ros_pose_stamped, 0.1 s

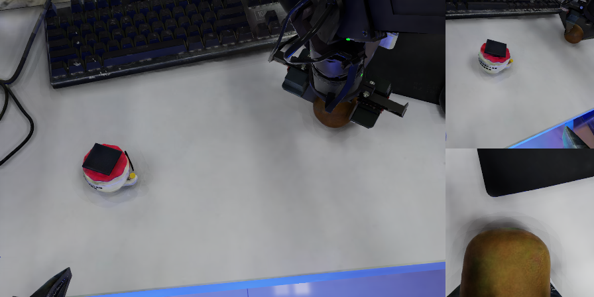R 412 -210 22, 25 -20 -95, -62 -78 0, 45. L 189 151 110, 76 -52 -39, -43 -85 30, 83. Camera -36 -9 624, 55 -6 -83, -12 -99 0
right_pose: {position: {x: 0.4122, y: -0.2104, z: 0.0217}, orientation: {x: 0.932, y: -0.324, z: 0.155, w: 0.055}}
right_gripper: {position: 0.0450}
left_pose: {position: {x: 0.1894, y: 0.1514, z: 0.1098}, orientation: {x: 0.827, y: -0.111, z: 0.491, w: 0.249}}
left_gripper: {position: 0.0834}

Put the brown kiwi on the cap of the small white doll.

right_pose: {position: {x: 0.4120, y: -0.2105, z: 0.0231}, orientation: {x: 0.932, y: -0.324, z: 0.154, w: 0.054}}
right_gripper: {position: 0.0379}
left_pose: {position: {x: 0.1894, y: 0.1514, z: 0.1099}, orientation: {x: 0.827, y: -0.111, z: 0.491, w: 0.249}}
